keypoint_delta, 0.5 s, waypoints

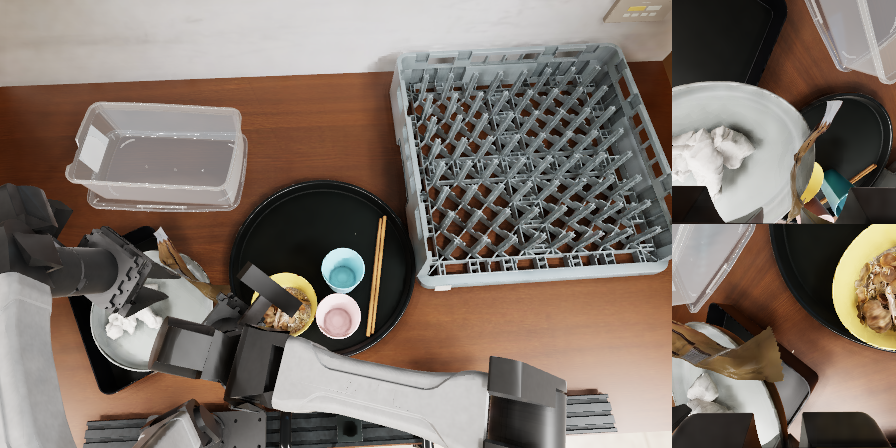R -212 643 57, -43 81 40, 68 58 -45, 5. L -248 591 134, 20 94 27, 53 -34 78, 32. Camera 794, 0 93 36, 100 0 0

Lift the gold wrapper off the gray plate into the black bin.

R500505496503502499497497503 L498498500502494513497501509
